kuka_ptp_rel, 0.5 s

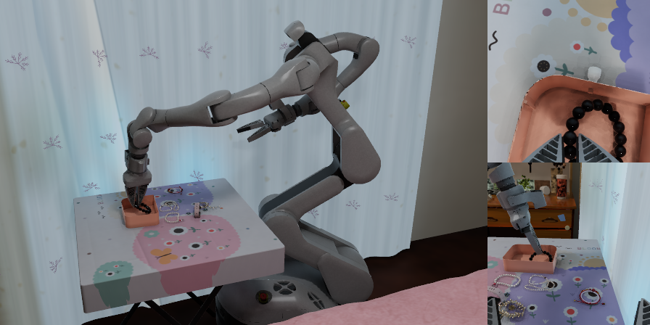R joints -156 -4 3 -152 -4 25 11, 210 -143 244, 89 29 -34, 32 -95 2, 119. L joints -22 31 87 -63 -38 47 -43, 643 118 50, 16 -30 -94, -88 -48 0, 11. Base. Camera 278 1844 844, -3 -94 -34, -100 3 0

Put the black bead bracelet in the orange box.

L: PTP_REL {A1 0.98, A2 -1.90, A3 0.36, A4 3.95, A5 0.74, A6 -2.67, A7 -0.66}
L: GRIP(23.3)
